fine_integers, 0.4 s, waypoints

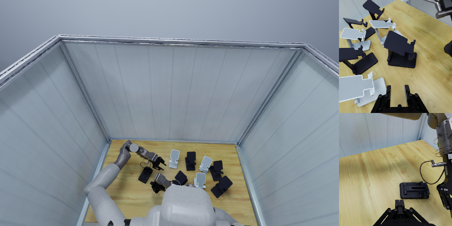R 280 157 139, 34 80 -50, 92 -39 0, 0. L 406 91 110, -26 -79 -56, -86 45 -23, 29. Camera -59 59 1178, 68 1 -73, 4 -100 3
27994,15718,13862,-19352,-12904,-11217,0,40579,9066,10967,10726,-20324,8465,2864

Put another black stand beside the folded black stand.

27998,15697,13845,-19372,-12917,-11200,0,41079,1220,10852,7355,-21716,8004,2900
